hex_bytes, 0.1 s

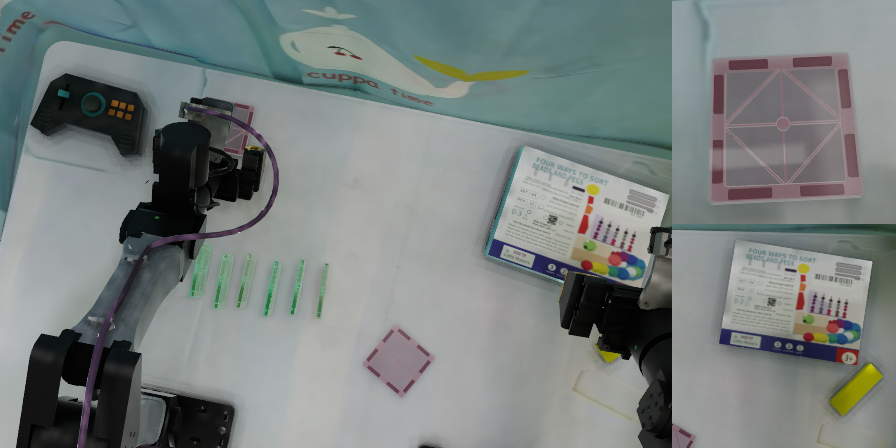R 309 784 -1, 9 89 46, 99 -2 -17, 93. L -161 1054 202, 13 79 61, 98 1 -21, 92. Camera 1087, 1 100 9, 100 -1 0

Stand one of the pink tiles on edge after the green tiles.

8008008008008008000007F980081D80080080000C
